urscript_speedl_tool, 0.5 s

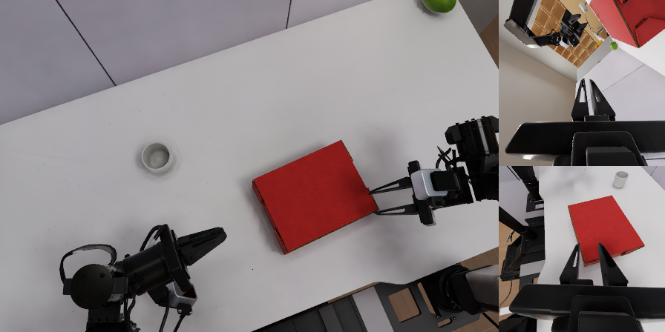R 224 725 127, -87 48 -12, -13 2 99, 31. L -49 659 64, 90 0 44, -33 66 67, 8. Camera 843, 0 97 26, 100 0 0

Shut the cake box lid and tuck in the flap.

speedl(in_tool([0.020, -0.002, -0.059, -0.01, 0.00, 0.00]), a=5) # right
rq_move(150) # right
speedl(in_tool([0.000, 0.000, 0.000, 0.00, 0.00, 0.00]), a=5) # left
rq_move(236) # left
